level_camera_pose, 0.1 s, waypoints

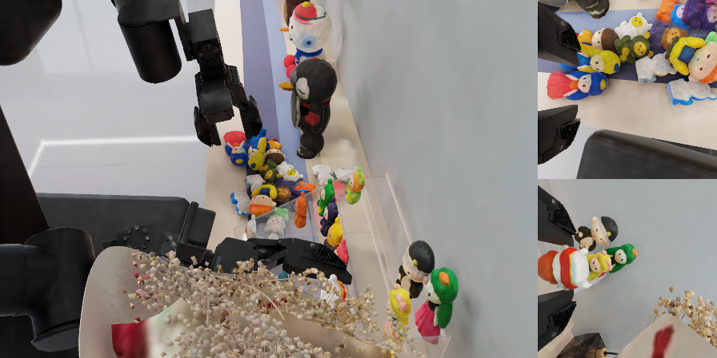R 90 519 365, 97 17 -14, -19 29 -94, 55. L -70 626 835, 14 98 16, -98 16 -14, 51. Camera 681, 0 66 75, 100 0 0
R523630341597517486481529406055 L483656459514598516402516486051

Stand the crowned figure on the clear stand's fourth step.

R524631341596526487483517403048 L481658461513598516402515486051
